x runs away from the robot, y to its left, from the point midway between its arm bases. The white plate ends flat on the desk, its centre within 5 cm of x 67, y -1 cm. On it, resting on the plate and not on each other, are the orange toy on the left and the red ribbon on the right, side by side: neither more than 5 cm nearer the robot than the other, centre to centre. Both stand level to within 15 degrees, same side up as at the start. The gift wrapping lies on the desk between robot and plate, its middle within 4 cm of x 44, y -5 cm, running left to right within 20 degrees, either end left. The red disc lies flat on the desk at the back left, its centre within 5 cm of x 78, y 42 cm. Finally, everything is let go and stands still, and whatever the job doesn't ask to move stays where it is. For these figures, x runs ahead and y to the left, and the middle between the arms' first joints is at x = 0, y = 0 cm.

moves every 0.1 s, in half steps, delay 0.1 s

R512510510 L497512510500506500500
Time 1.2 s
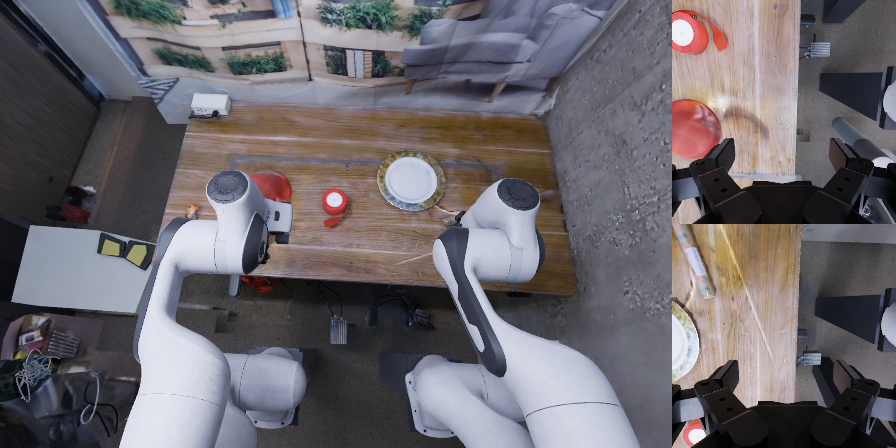C570 R577715309501600499496499400085e573629193 L455712316501600503495503400085e447630197

R525522520500496500500 L495526521500512500500
R541536536 L492542535500518500500
R546540542500494500500 L492548540500522500500
R540532536 L493540533500520500500
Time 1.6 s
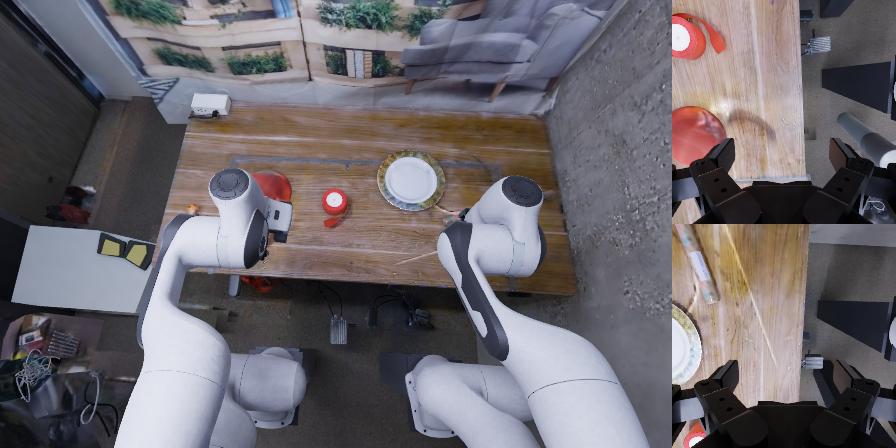C570 R584721315501600499499499400085e574626199 L453720322501600503482503402085e446627203

R539532534500496500495 L493540533500520500500
R543534535500494500495 L493542537501522502500
R551540543500494500500 L490550542498522501500
R535528530 L494534530498514501500
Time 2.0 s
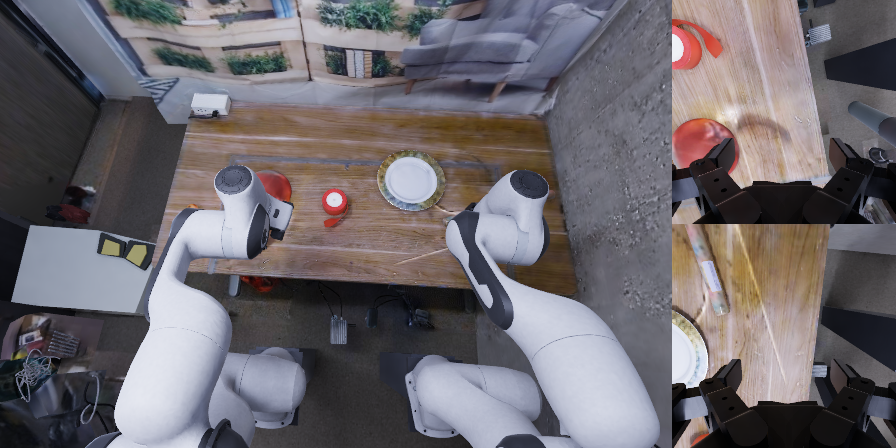C570 R593728322501600499502499400080e575623210 L452729328500600502467502406085e446624214

R530524527500496500500 L494530530500516500500
R536528531500494500500 L493534533502522499500
R551542543500494500500 L490552540500522500500
R536532531 L492536531500514500500
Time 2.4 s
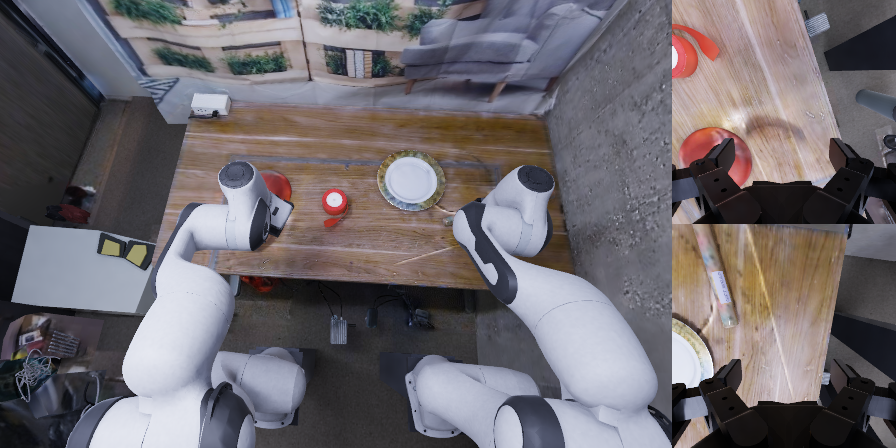C570 R600735328501600499506499400080e577622221 L450737335501600502455502411085e446622225

R528524528500496500500 L496530529500516500500
R533526530501494502500 L493534533500520500500
R551544543 L489554543498522501500
R536534531500498500500 L497538531500514500500
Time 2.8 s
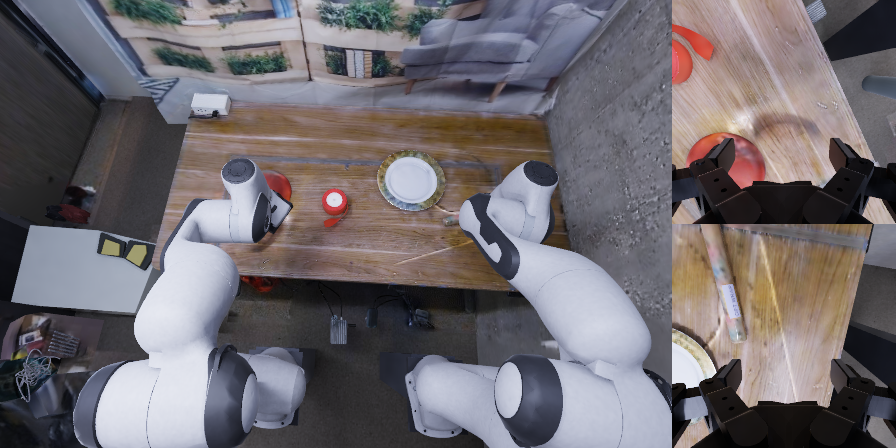C570 R608742334500600499509499400080e579622232 L448745341500600501443501418085e447622236

R529524530500496500494 L498530529500514500500
R531524531500494500494 L492534531500522500500
R548542542500494500500 L489552543500524500500
R533534530 L495538532499514498500
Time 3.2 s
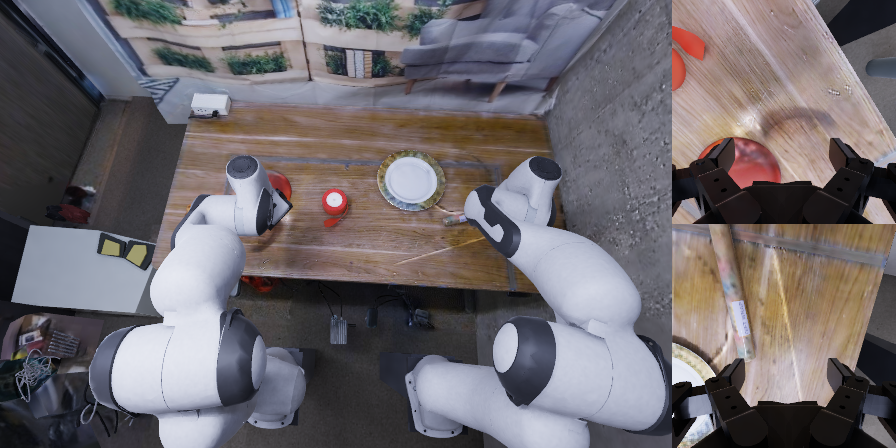C570 R615748341501600499512499401074e581624244 L447753347500600501432500427085e448623248

R528526528501496502500 L497530527499514498500
R534526532 L495534532500520500500
R551542543501496502500 L490552542500524500500
R534534532 L494538530500514500500
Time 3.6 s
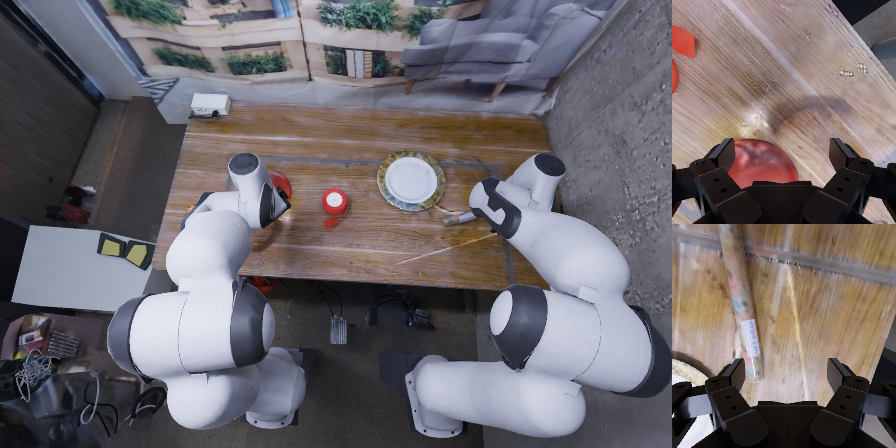C570 R623755347501600499515499401074e583627254 L445761354500600501422500437085e450626259

R529524530501496502500 L494530528499514498500
R534526532500494500500 L493534533500520500500
R550542541498494501500 L490554542500524500500
R533534530 L495540532500514500500
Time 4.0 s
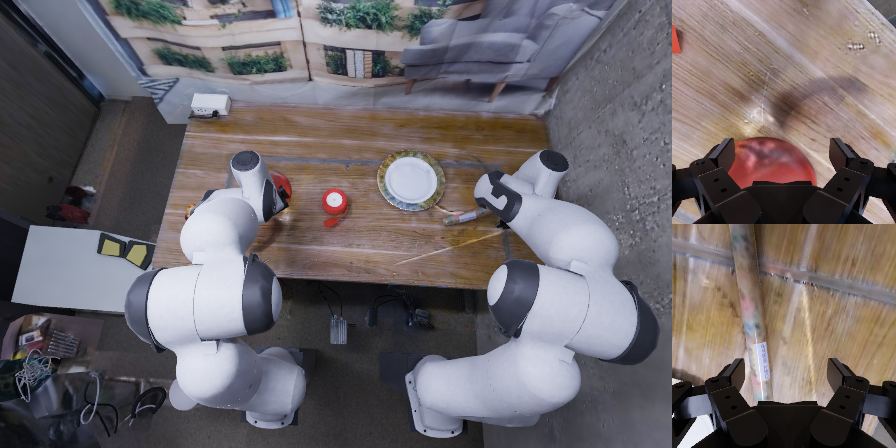C570 R630761353501600499519499402074e586632264 L444768360499600500415500448085e451630268

R527524531501496502494 L496524523499512498500
R532526533501494502494 L494522524499516498500
R547542540501494502500 L494538528500516500500
R535534530 L496532523500510500500
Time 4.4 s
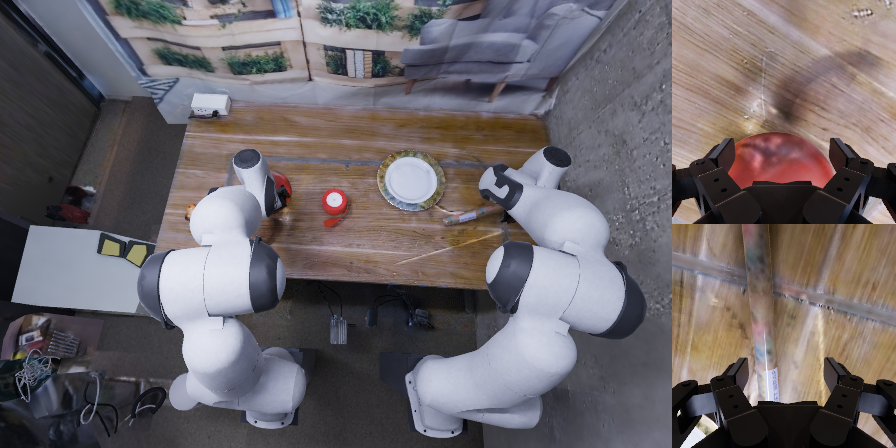C570 R638768360500600499522499402068e589638273 L442774365500600500410500457085e451634276

R523520526 L499516515500506500500
R517514523500496500500 L500508511499506498500
R524524525 L498512511499506498500
R522524519 L499514509500506500500
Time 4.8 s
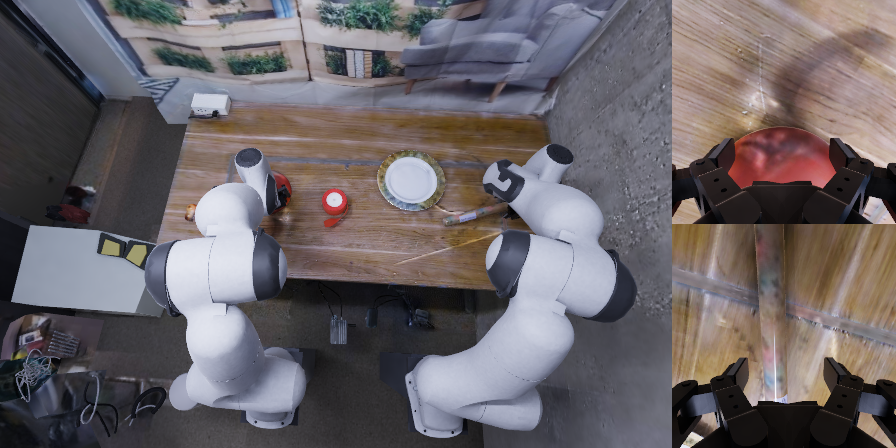C570 R643772365501600499524499403068e592643279 L442777367500600500408500461085e451637280

R515514516 L499508509
R507506508501498502500 L500504504
R507508508 L499504503
R507508508
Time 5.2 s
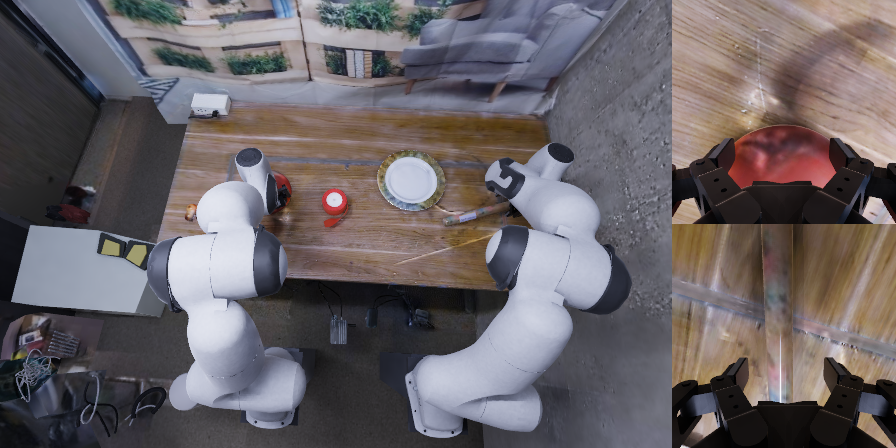C570 R645774366500600500525500403068e594647282 L442778368500600500407500463085e451638282

R509510512
R508510510
R510510509501498502500
R507506508
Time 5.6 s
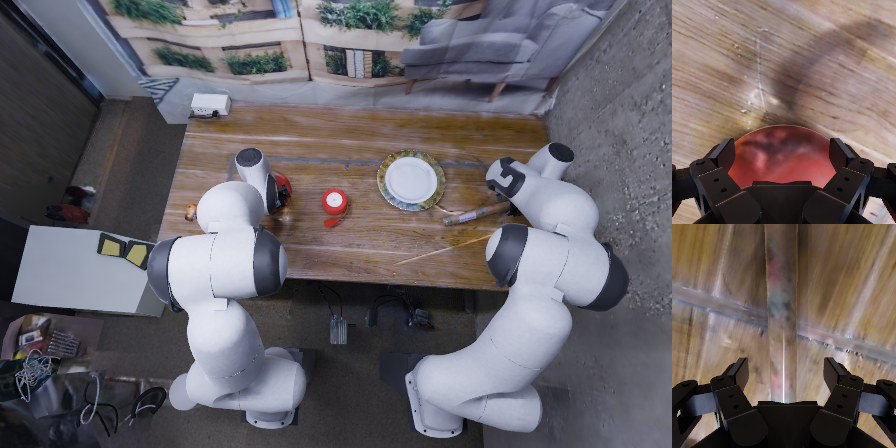C570 R647776368500600500525500403068e595648283 L442778368500600500407500463085e451638282

R504504505
hold
hold
hold
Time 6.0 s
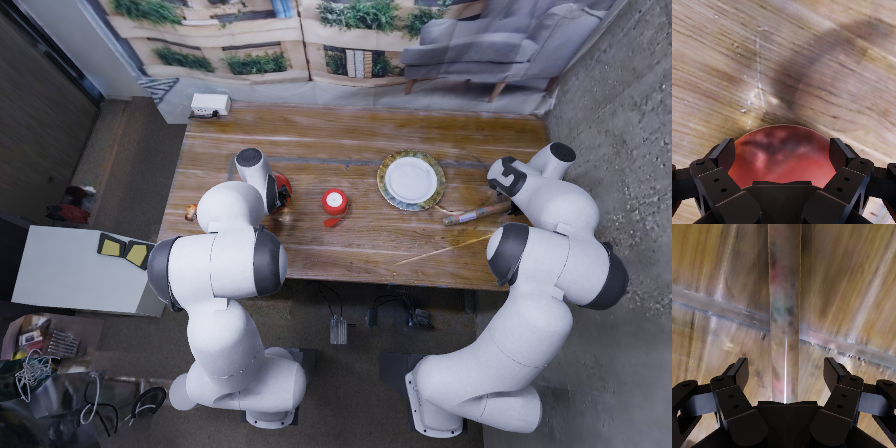C570 R647776369500600500526500403068e596650284 L442778368500600500407500463085e451638282

hold
R500514500500500500495 L503512492
R498526501500500500495 L507524485
R498534501500500500491 L509534484
R501528502500500500494 L506528489
R503518501 L504520494
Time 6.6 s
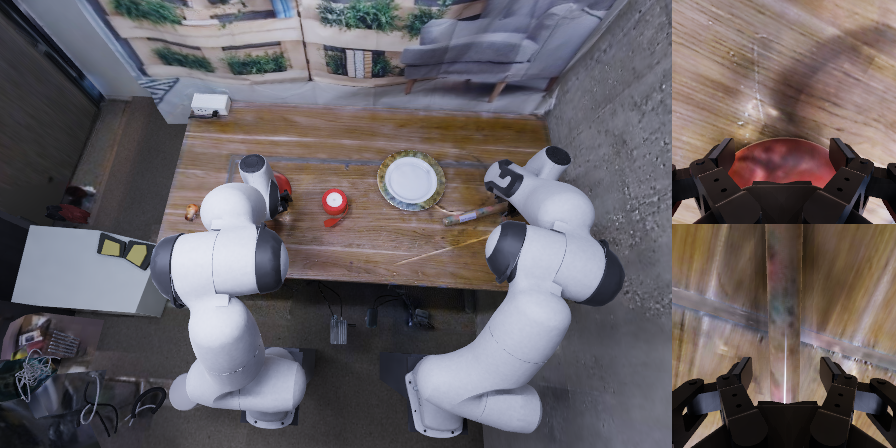C570 R647782369500600499526499403057e597652286 L443784365500600500407500463085e451639284

R501514502 L502516495
R499514503 L502514495
R501514502 L501514497
R503512501 L500514500
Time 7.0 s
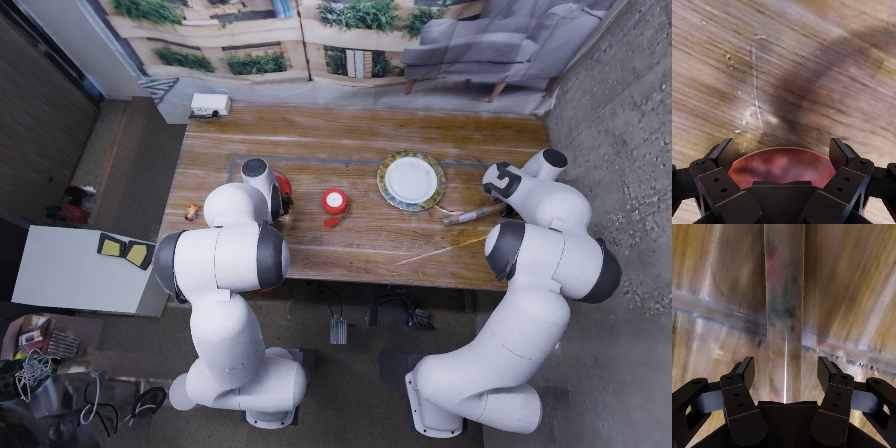C570 R647785369500600499526499403057e597653287 L443787365500600500407500463085e452641286

R501512502 L500514500
R499506503500500500460 L501510502
R499502503500500500460
R500498500500500500460
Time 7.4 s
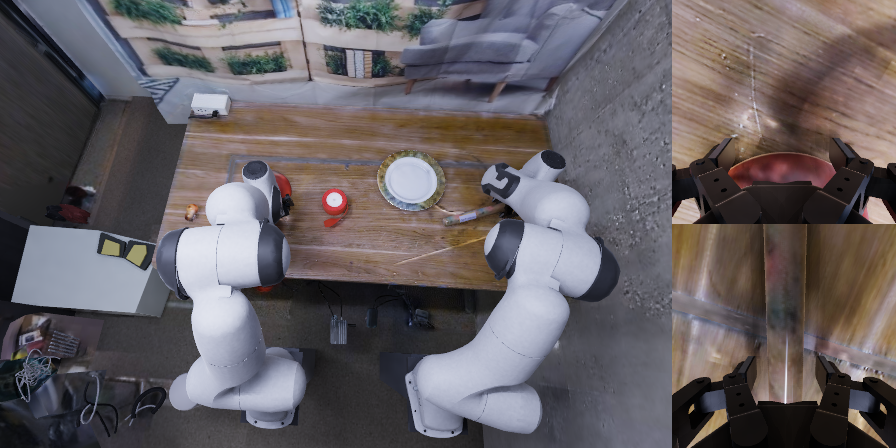C570 R647786369500600500526500403044e598654288 L443789365500600500407500463085e452642287

R499498498500500500460
R501498497500500500466
R499498498500500500469
R500498500500500500469
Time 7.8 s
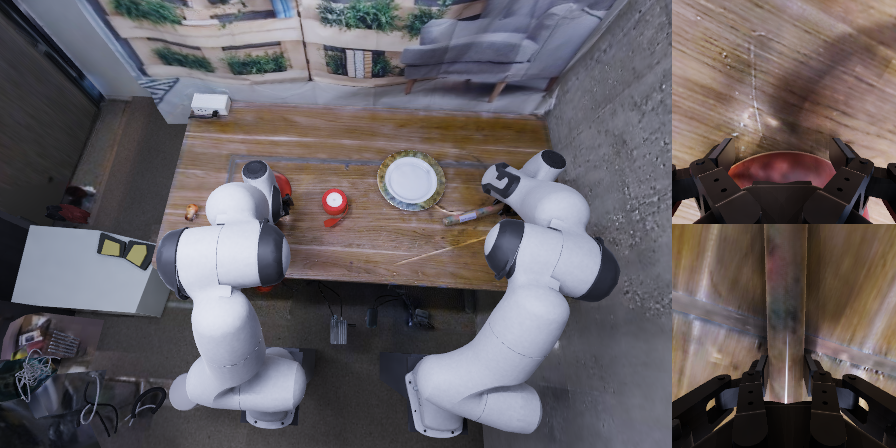C570 R647786369500600499526499403031e598654287 L443789365500600500407500463085e451642287

R500498500500500500469
hold
R500480500 L496498512
R500464500 L490498525
R476454492 L482500541
R451462483499502498490 L479504546
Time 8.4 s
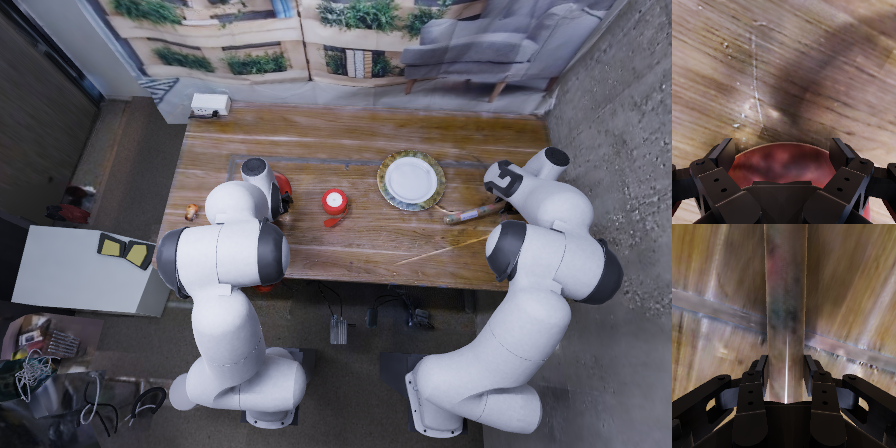C570 R646780369499600500526500403031e596651285 L442788369500600500407500463085e451643288

R454480486 L487504533
R454494486501504497490 L488504535
R453502484 L484504542
R431504477500504500490 L476504556
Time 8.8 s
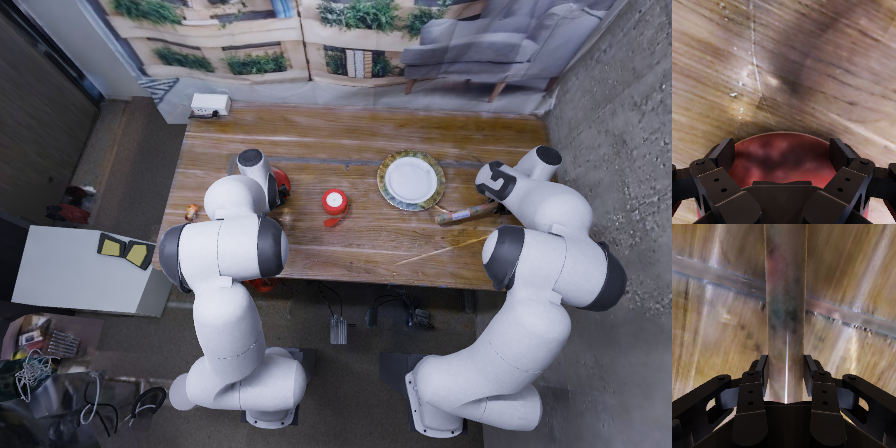C570 R635778365499600500524500403031e592645281 L439788377500600501407500462085e450646291

R446498488 L484506536
R457498489499504498490 L485508534
R500500500500500500490 L500500500
R500500500500500500490 L500500500
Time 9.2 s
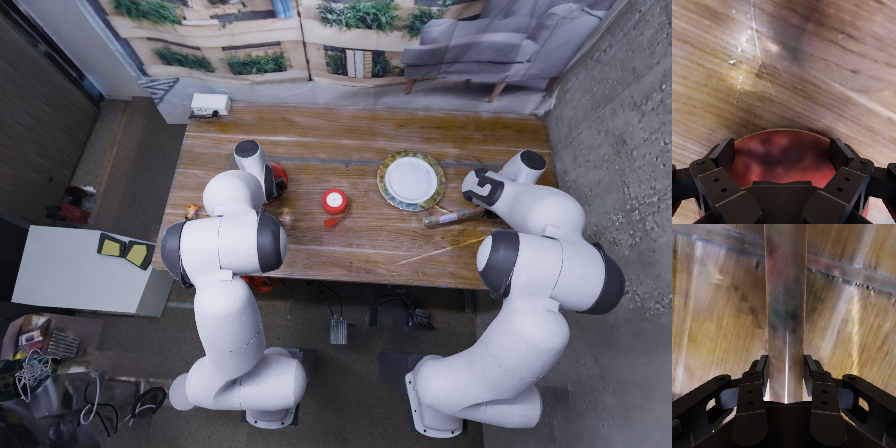C570 R625777363499600499522500403031e588643279 L436788383500600500407500463085e449649293

R510498505 L506498483
hold
R496502501 L497500503
hold
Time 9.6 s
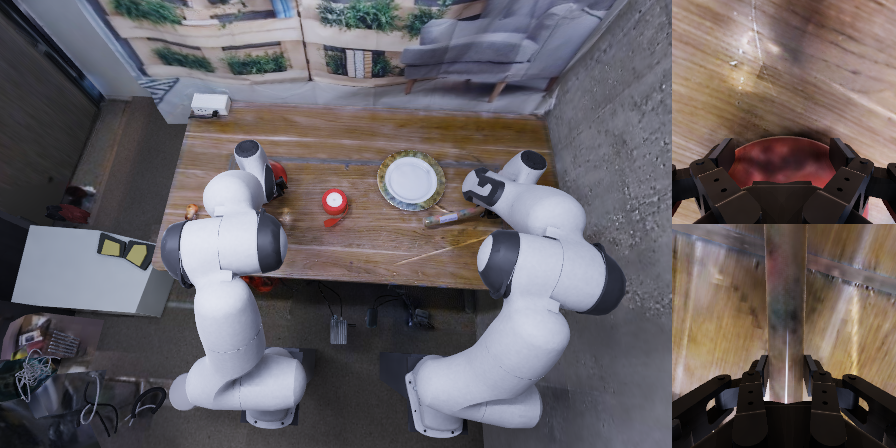C570 R627777363499600500522500402031e588643279 L437788381500600500407500463085e449648293

hold
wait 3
R491500499 L502502495
R480500497 L507502491500498500500
R467500491500502500490 L508508488
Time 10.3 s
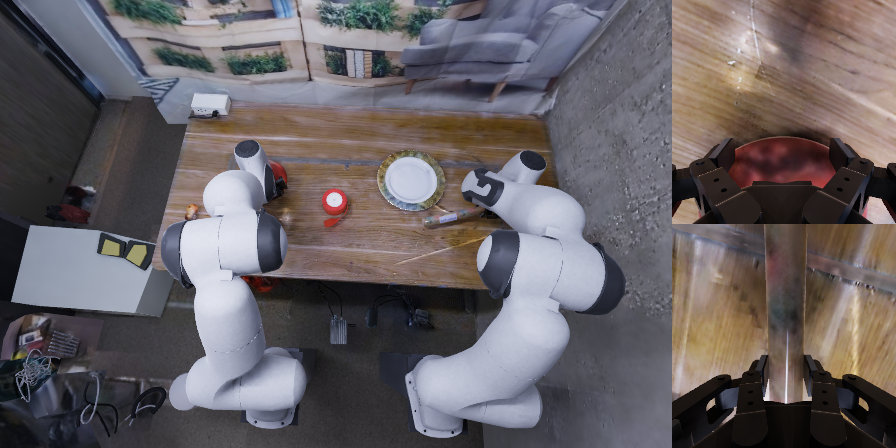C570 R625778363499600500522500402031e588642279 L437788380500600500407500462085e449649294

R462500489 L509508490500498500500
R463498488499502498490 L503510492
R462500489 L503512497
R447500484499504498490 L499510509
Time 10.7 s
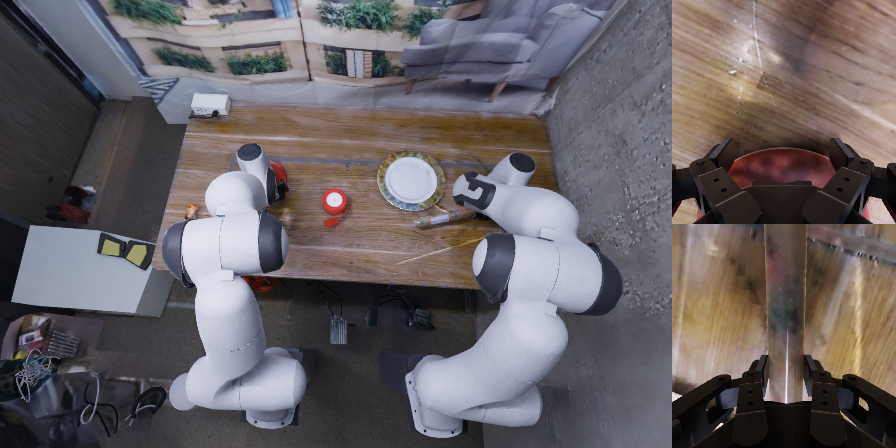C570 R617778362499600499520499402031e585640277 L438790379500600500408499461085e449649294

R436498479 L495504519
R429498478502504499490 L490498525
R454498486 L493498515
R455500483499504498490 L491500523
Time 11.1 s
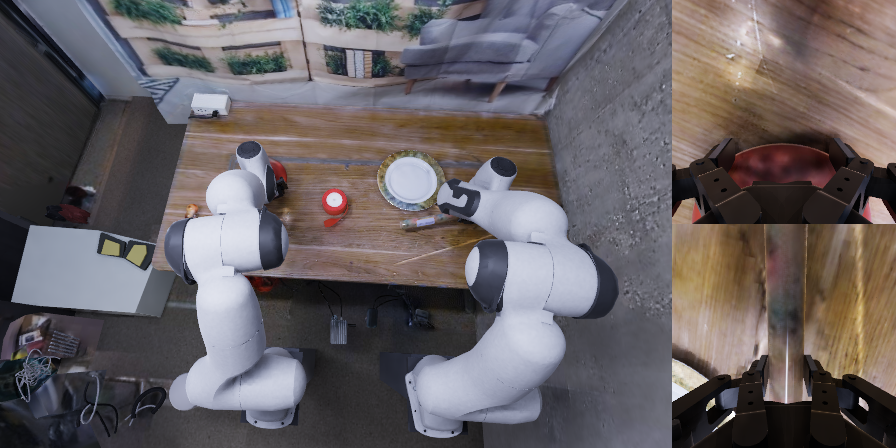C570 R605778358499600500517500401031e580638275 L437790382500600500408500461085e449652296

R446498482 L489502534
R426496479499504498490 L483502545
R449498485 L487502528
R459500483 L487500533
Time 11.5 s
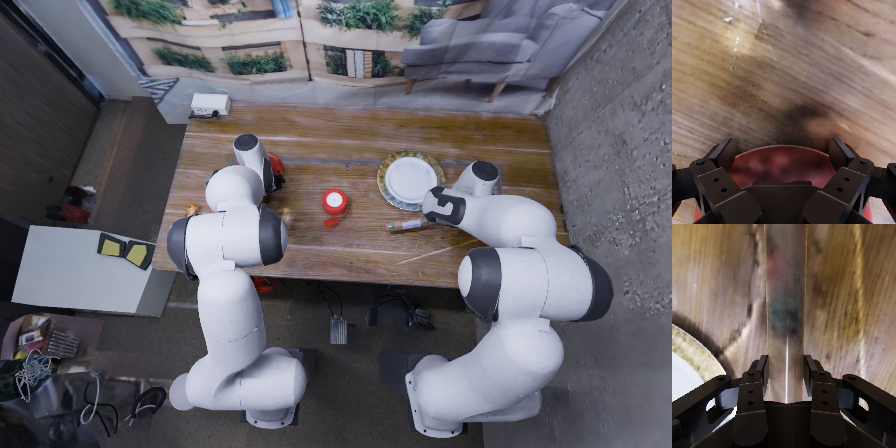C570 R592778355500600500514500401031e576636272 L434791389499600500408499461085e448656299

R451500483500504500490 L484500542
R425498477 L477500558
R445498485 L485500538
R458498486500504500490 L489500532
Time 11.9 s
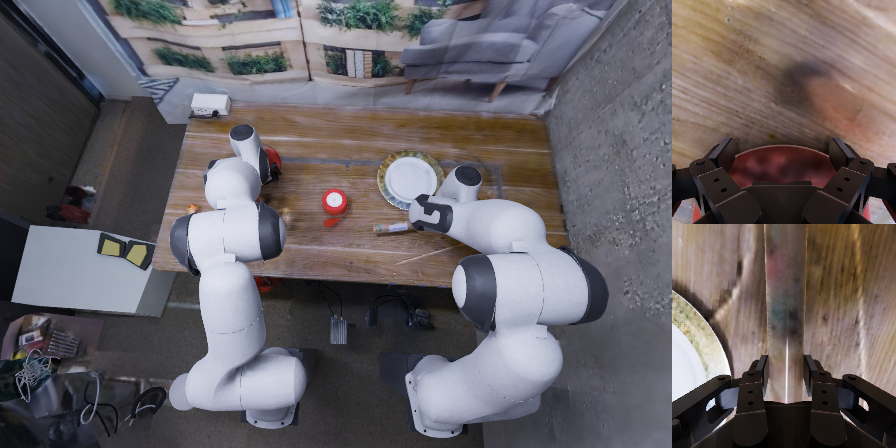C570 R581778352500600500513500401031e573634270 L430791398499600500408499461085e446661302

R453498484 L488500537
R425498477500504500490 L482500548
R444498483 L487502533
R458500486501502497490 L493502520
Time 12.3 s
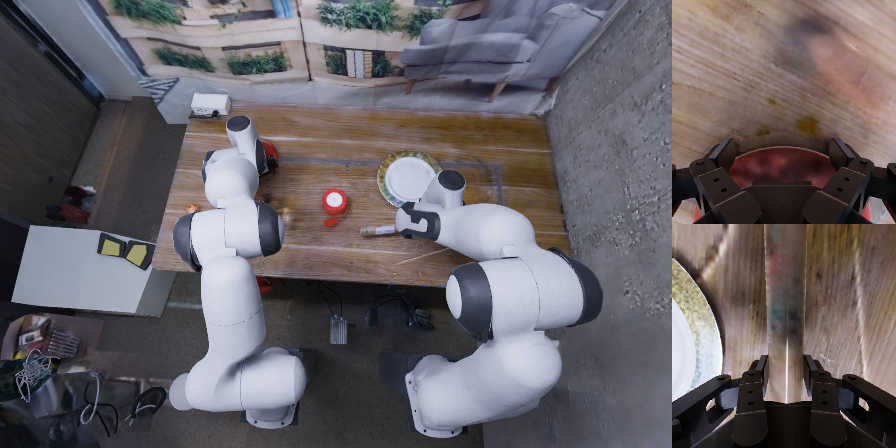C570 R569778349499600500509500400031e570633268 L427791406499600500408499461085e445666305

R453500484499504498490 L497498514
R428498478 L495498519
R445498485500502500490 L494500513
R458498486502504499490 L501498502
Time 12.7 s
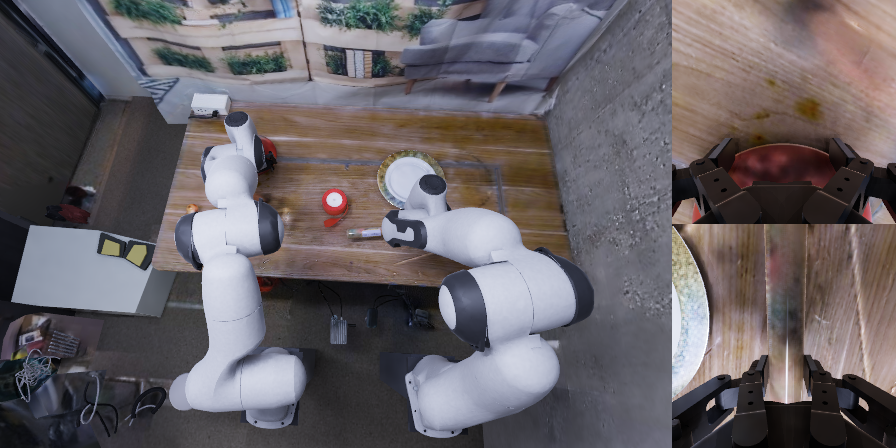C570 R558778346500600499507499400031e566632266 L426791409499600500408499461085e444668306

R453500484500504500490 L505494492
R425500477500504500490 L506490489
R447498484 L503492492
R458498486 L504486494
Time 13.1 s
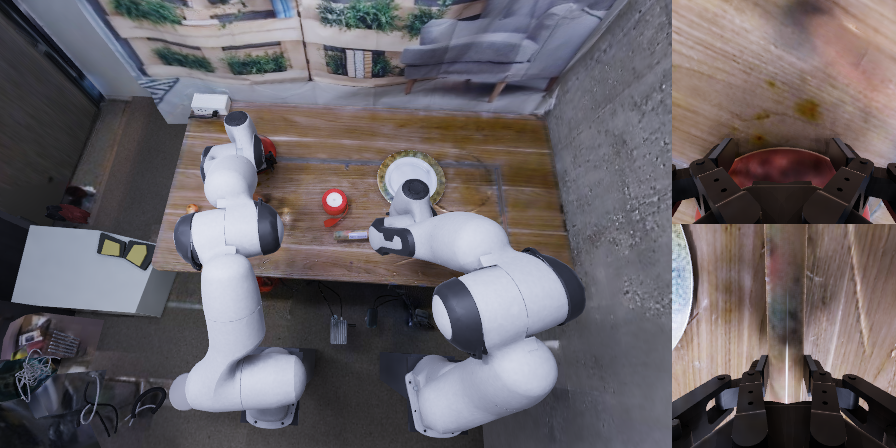C570 R546778342499600499504499400031e563632265 L426790407500600500408500461085e444667306

R453498484500504500490 L506478493
R432498479 L507470491
R449500483500502500490 L505478490
R473508491501502497490 L503478490
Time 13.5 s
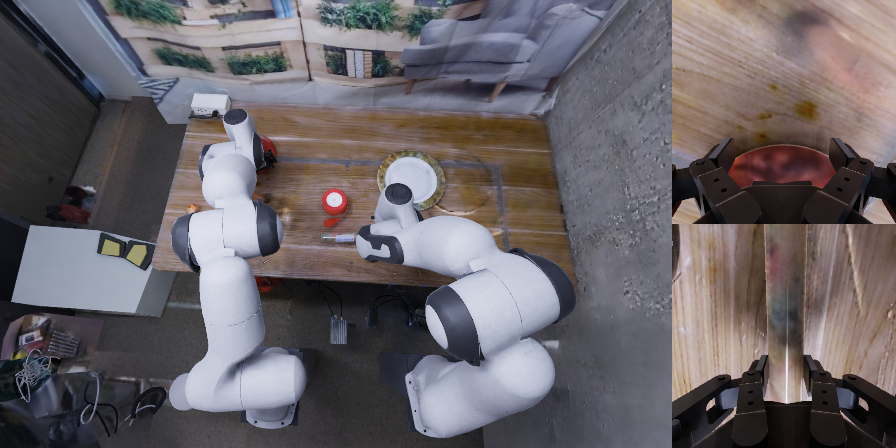C570 R535778339499600499502499400031e560632264 L427785406500600500408500461085e444664304

R481516495 L503476492
R471520492500502500490 L503470492
R474516495 L504478494
R484510498 L502486495
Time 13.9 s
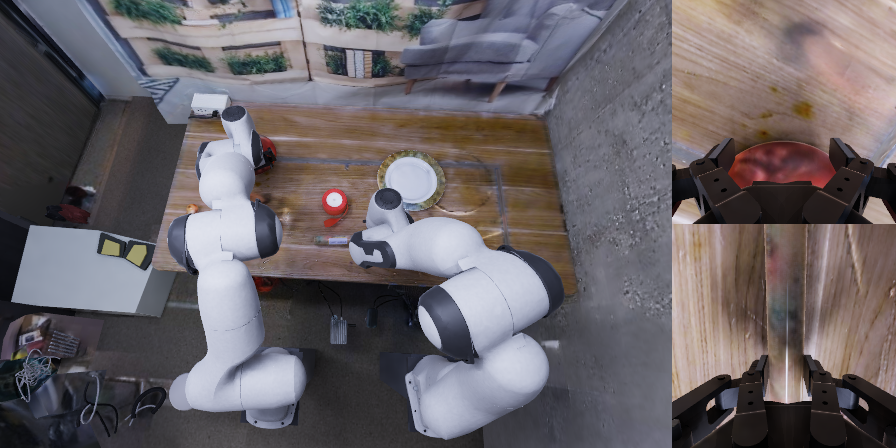C570 R531782338499600499500499400031e558634266 L427780406500600500408500461085e444661303

R490506497 L502492495
R495508498 L502494495
R498512501 L503498497
R500516500
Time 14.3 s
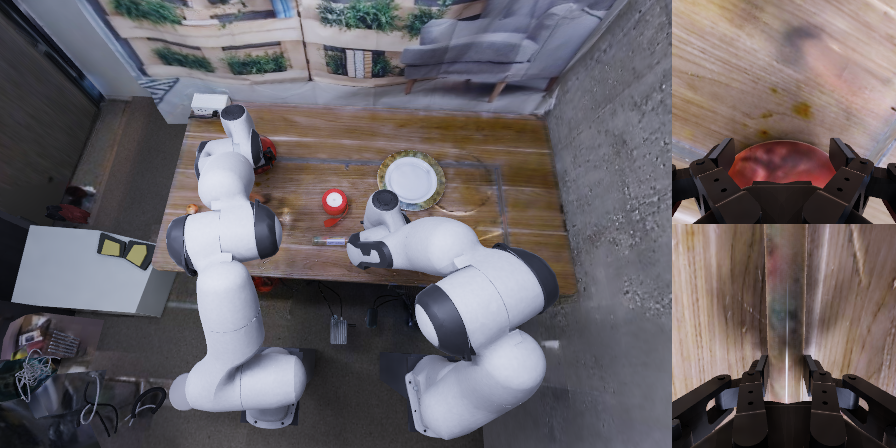C570 R530783338500600499500499400031e557635267 L427780405500600500408500461085e444660302

R498516501
R497512499
R497504499
hold
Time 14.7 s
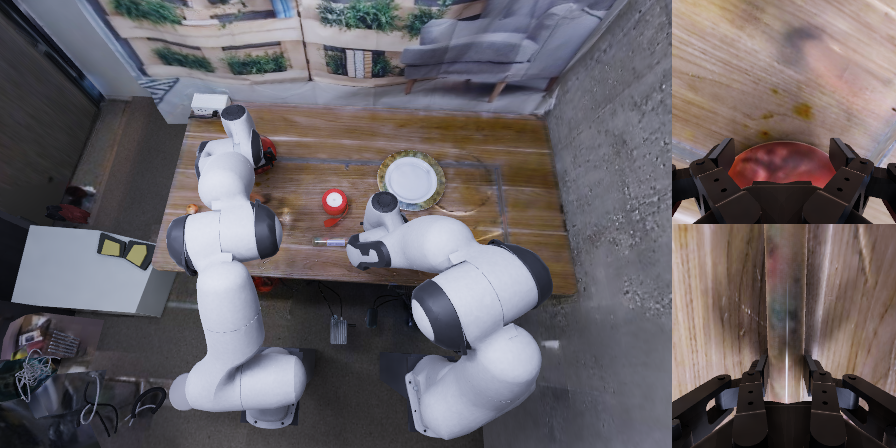C570 R530786338500600499500499400031e556636269 L427780405500600500408500461085e444660302

hold
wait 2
R500500500500500500525 L500480500
R500498500500500500525 L502460499
R500498500500500500525 L526454490500498500500
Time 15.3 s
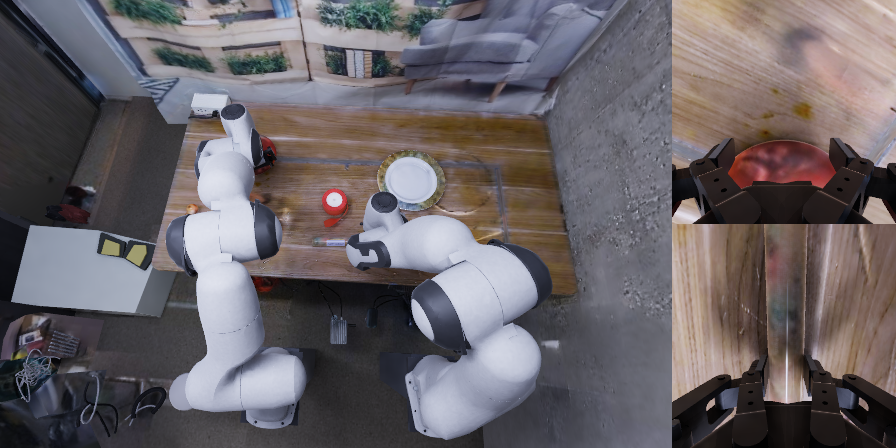C570 R530786338499600500500500400039e556636269 L428776405500600500408500461085e445658301

R500498500500500500517 L550464481
R501500497499500498508 L549484483
R502494499 L548494486503496501500
R500486500 L549502483
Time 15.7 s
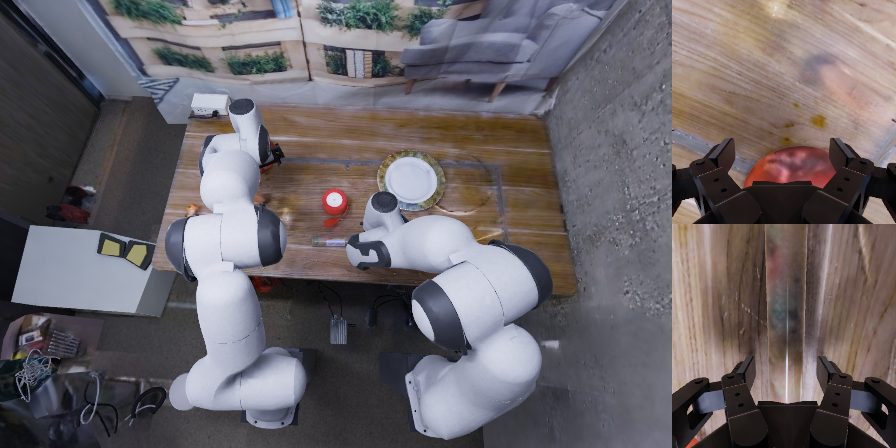C570 R530785338500600499501499400056e556635268 L437770402500600500409500459085e449653297

R500480500 L568506476500498500500
R502486499 L548502486
R502482499 L538502488500498500500
R502472499 L547504484502496499500
